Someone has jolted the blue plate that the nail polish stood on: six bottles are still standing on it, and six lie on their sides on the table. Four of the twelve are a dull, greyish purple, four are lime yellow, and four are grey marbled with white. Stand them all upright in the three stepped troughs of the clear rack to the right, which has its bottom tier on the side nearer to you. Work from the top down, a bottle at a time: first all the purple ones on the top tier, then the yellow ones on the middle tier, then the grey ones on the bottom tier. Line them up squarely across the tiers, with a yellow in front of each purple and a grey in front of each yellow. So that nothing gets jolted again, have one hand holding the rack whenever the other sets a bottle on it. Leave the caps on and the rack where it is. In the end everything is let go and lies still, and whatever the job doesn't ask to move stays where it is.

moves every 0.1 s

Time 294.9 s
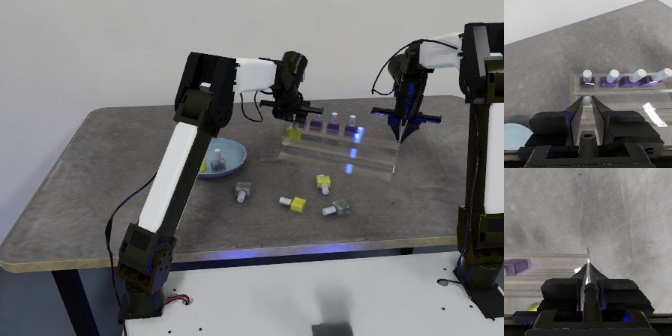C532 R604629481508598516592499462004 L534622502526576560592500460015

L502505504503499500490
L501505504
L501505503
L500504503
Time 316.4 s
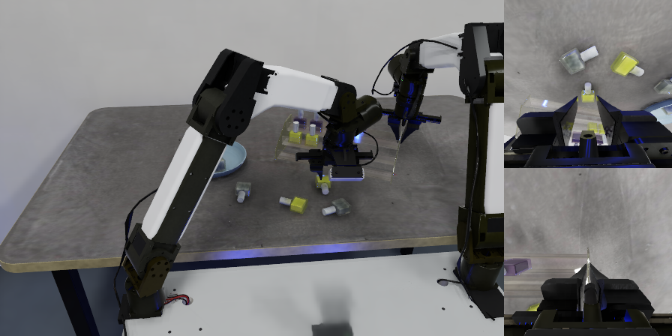C532 R604629481508598516592499462004 L546632446502592538400500503034

hold
hold
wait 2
L500508504
L500517508
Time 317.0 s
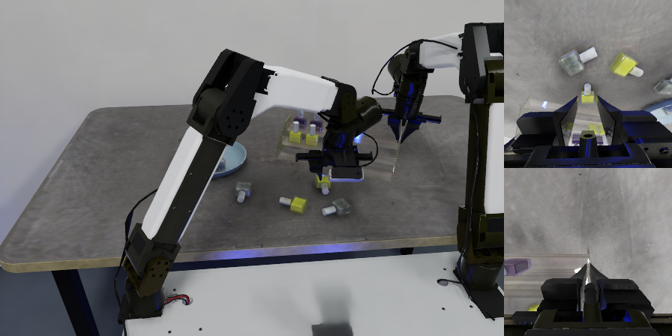C532 R604629481508598516592499462004 L546634446501593538400500504034

L500523510
L501524511
L502519509
L502516508
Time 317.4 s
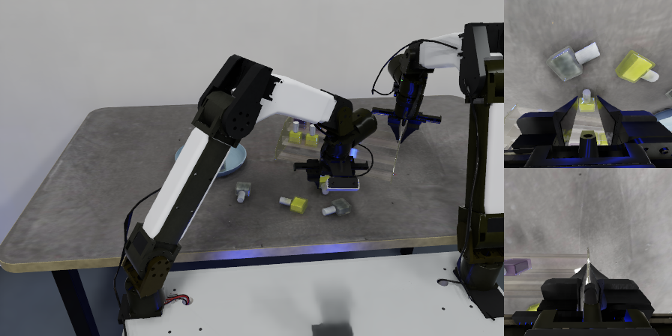C532 R604629481508598516592499462004 L546642449500592538400499503034

L501512506
L501510505
L501508504
L501507503
